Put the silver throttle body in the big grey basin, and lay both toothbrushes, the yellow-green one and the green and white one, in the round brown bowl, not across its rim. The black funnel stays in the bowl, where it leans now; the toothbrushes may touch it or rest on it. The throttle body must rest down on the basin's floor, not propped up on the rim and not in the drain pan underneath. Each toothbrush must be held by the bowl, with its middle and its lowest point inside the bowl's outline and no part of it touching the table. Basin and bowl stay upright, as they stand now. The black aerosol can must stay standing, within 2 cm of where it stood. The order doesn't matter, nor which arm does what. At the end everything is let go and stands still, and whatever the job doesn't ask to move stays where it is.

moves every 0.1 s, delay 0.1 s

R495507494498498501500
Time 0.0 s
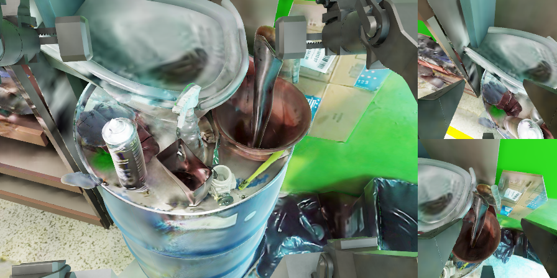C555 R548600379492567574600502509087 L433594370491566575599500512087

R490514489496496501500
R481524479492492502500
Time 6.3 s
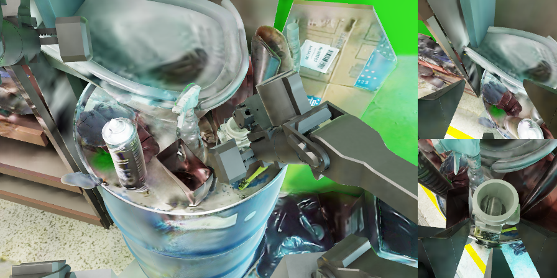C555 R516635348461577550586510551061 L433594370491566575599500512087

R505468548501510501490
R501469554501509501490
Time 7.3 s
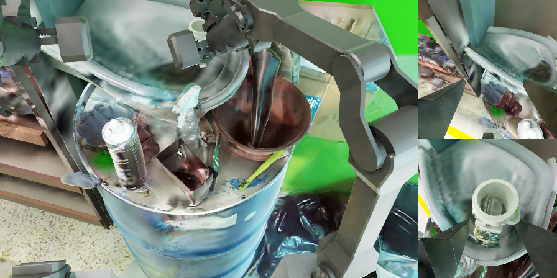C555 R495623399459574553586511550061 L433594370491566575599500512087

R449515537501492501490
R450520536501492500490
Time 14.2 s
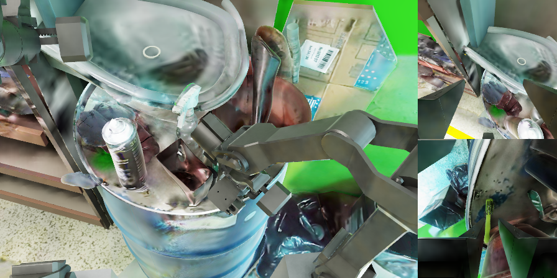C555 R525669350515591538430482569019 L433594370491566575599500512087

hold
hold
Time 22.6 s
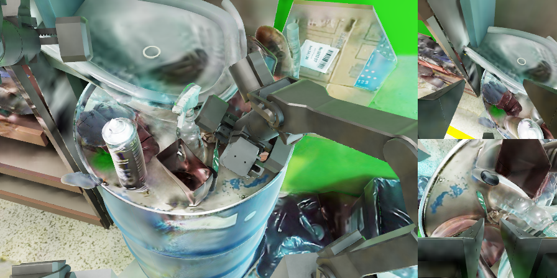C555 R510649357465588532418455534023 L433594370491566575599500512087

R496544500
R500542503
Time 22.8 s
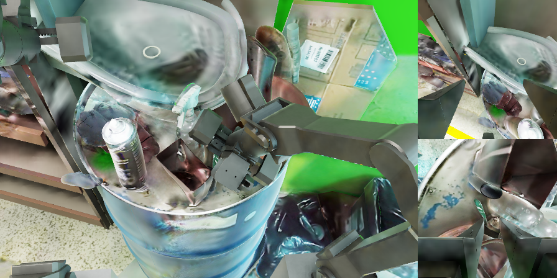C555 R508657356463586535419452534023 L433594370491566575599500512087

R503533505
R503526504500499500500
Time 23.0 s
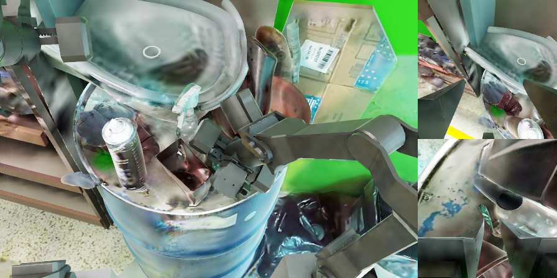C555 R508665356464586535420452535023 L433594370491566575599500512087

R502514502
R501506500
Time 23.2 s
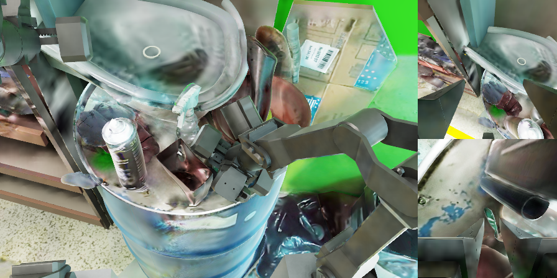C555 R508670357463586535419452534023 L433594370491566575599500512087

hold
hold
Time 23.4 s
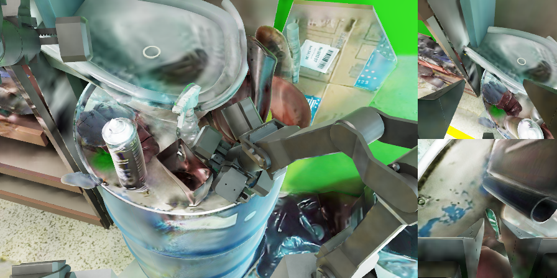C555 R508670357463586535419452534023 L433594370491566575599500512087

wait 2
R498506504499499500500
R496511509
R497510507
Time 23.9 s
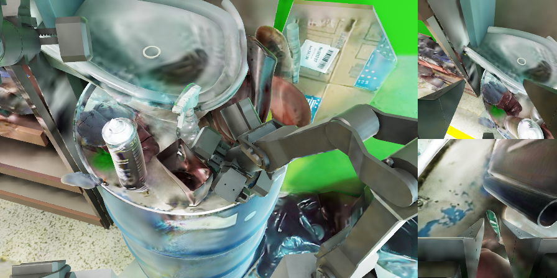C555 R508672358463587534419452534023 L433594370491566575599500512087

R499507503
R500504501500500501490
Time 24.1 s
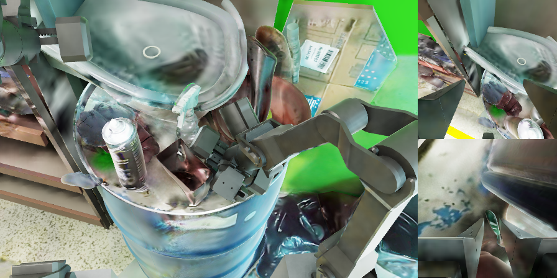C555 R507674359463586534419452534023 L433594370491566575599500512087

R500504500500500500490
R499503500
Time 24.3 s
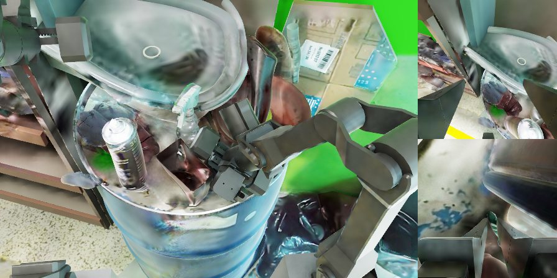C555 R507674360462586534419451534013 L433594370491566575599500512087

R501505499
R501504499
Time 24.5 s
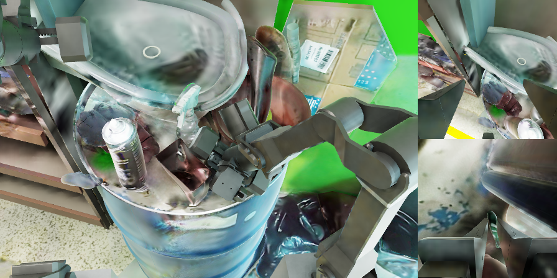C555 R507675360462586534420451533013 L433594370491566575599500512087

R501502499
R502503498
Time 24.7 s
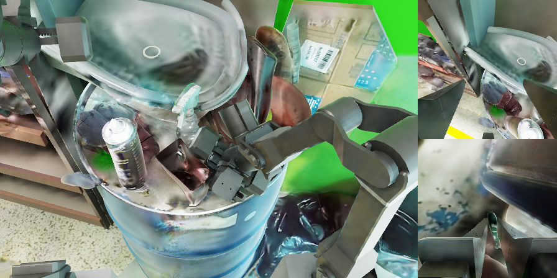C555 R506675360461586535420450533013 L433594370491566575599500512087

R502503498
R501503498
R502503498
R502502498
R502502498
R501502498
R501502499
R502502499
R502502499
R501502499
R501502499
R501502499
R502501499
R502502498
R501502499
R501502499
R501503499
R502503499
R502502499
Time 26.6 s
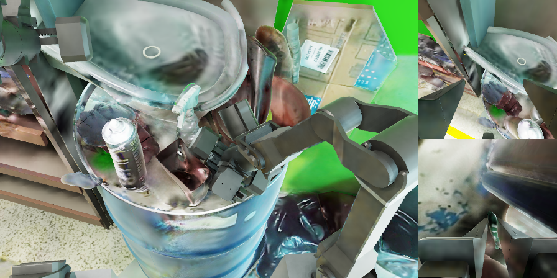C555 R506675360461585535420450533013 L433594370491566575599500512087

R502502498499500500487
R502502499499501500487
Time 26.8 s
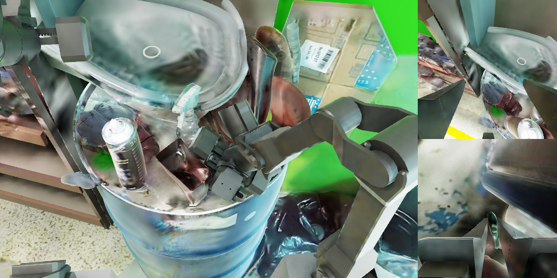C555 R506675360461585535420450533012 L433594370491566575599500512087

R502502499499501499490
R501502498499500499490
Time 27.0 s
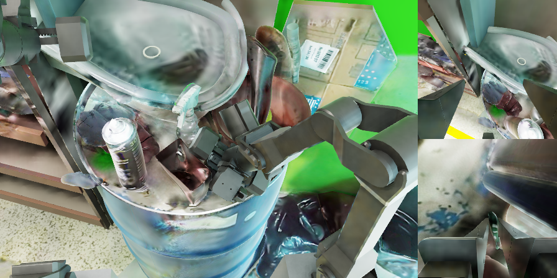C555 R506675360461585535420450533010 L433594370491566575599500512087

R501502499499500500490
R501502499
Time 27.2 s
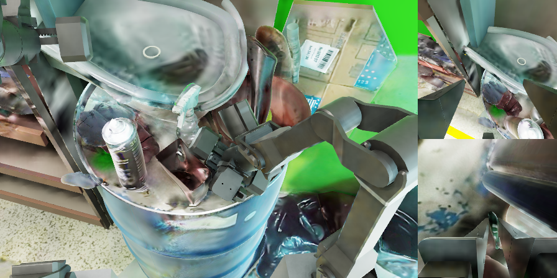C555 R506675360461585535420450533010 L433594370491566575599500512087

R502502499
R502502498
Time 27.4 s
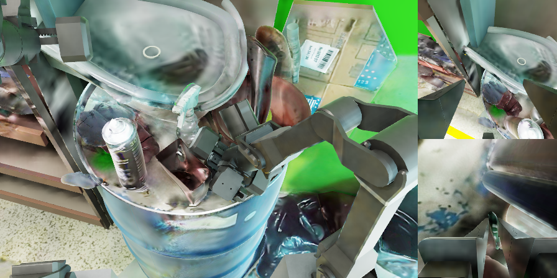C555 R506675360461585534420450533010 L433594370491566575599500512087

R501502498
R501503498
R501502499
R501501499
R502502499
R501502499
hold
R501502499
R501502498
R501501499
R502496494500495499490
R503491488500490499490
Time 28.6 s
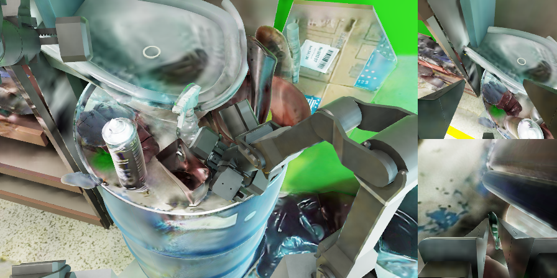C555 R507675360461586534419450533010 L433594370491566575599500512087

R504484484500486500490
R502479484500484501490
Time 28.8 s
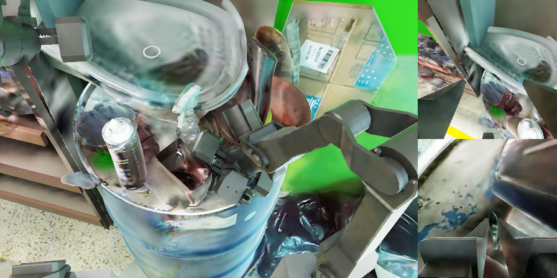C555 R508673356460587530416452527010 L433594370491566575599500512087

R502474483500483500490
R503471482500483500490
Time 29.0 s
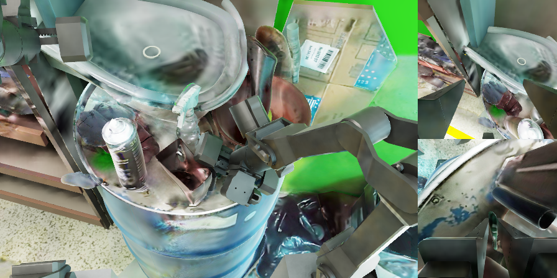C555 R508669353456587525414452517010 L433594370491566575599500512087

R502468485501485500490
R501466488501487501490
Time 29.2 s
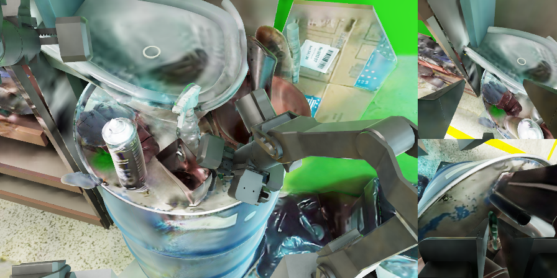C555 R509663349454587519413452507010 L433594370491566575599500512087

R501463493501491500490
R502462497500495499490
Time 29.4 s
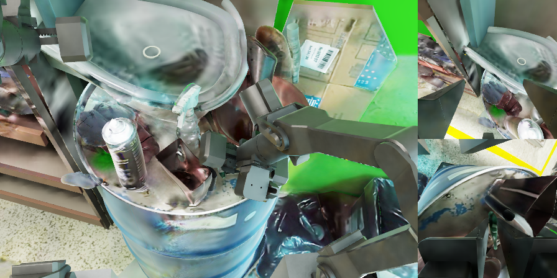C555 R509656347452586515412452500010 L433594370491566575599500512087

R510465514497499491490
R519468528494500484491
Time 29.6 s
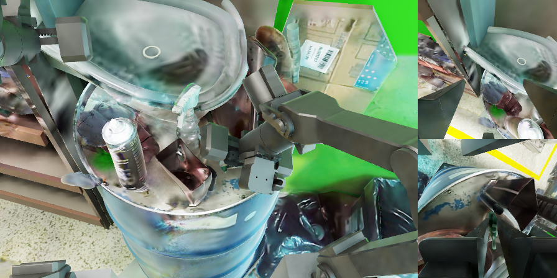C555 R510649347454588513411453498010 L433594370491566575599500512087

R528483541494501480491
R531499545494501481491
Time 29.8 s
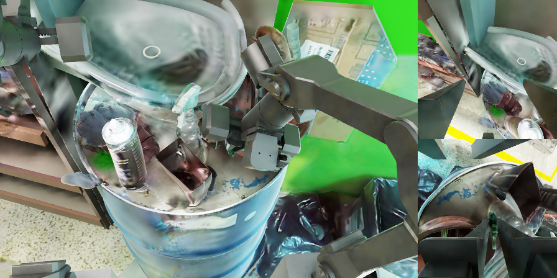C555 R514644354465593509406465500009 L433594370491566575599500512087

R527505540495501484491
R522503532496500487491
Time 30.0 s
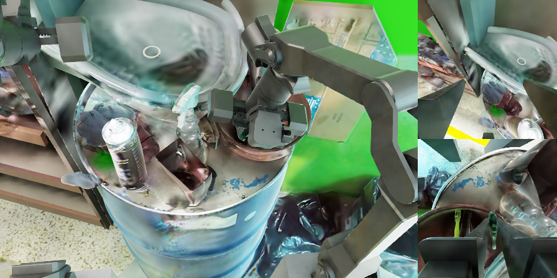C555 R520645363478597506403478502009 L433594370491566575599500512087

R511501517498500494491
R504500506
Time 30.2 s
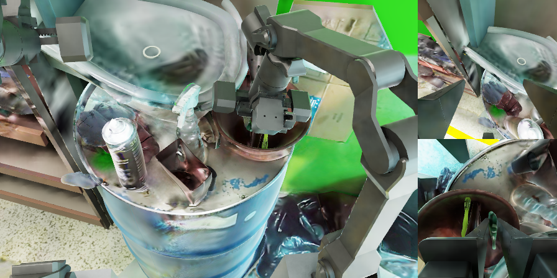C555 R524646368485599503401485503009 L433594370491566575599500512087

hold
hold
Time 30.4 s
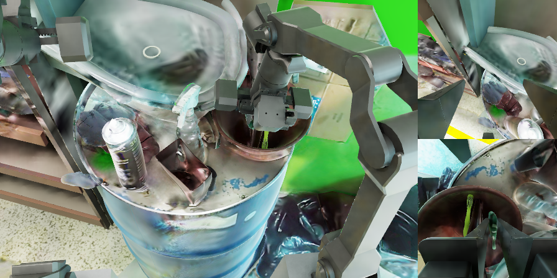C555 R524646369486599503401486502009 L433594370491566575599500512087

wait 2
R500511503499500498491
R500523505499500496491
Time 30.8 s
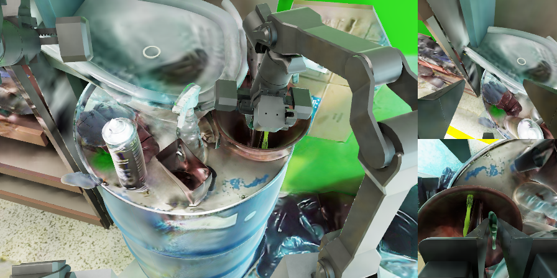C555 R524646369486599503401486502009 L433594370491566575599500512087

R499535504499500497491
R500540504
